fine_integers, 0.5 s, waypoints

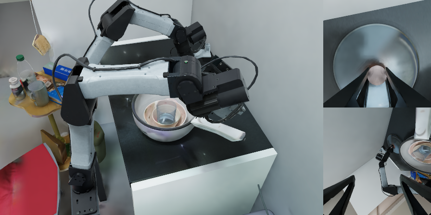R 392 -157 355, 46 82 -35, -60 -1 -80, 98. L 512 236 49, 39 -8 -92, -18 -98 2, 35. Camera 118 -722 852, 18 69 -70, 97 -24 1
39194,-15715,35541,-16641,9720,184,9820,51208,23565,4871,30156,-2644,6204,3545

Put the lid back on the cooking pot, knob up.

39193,-15697,35557,-16649,9729,182,9820,50974,23322,9094,30094,-2896,6595,1785
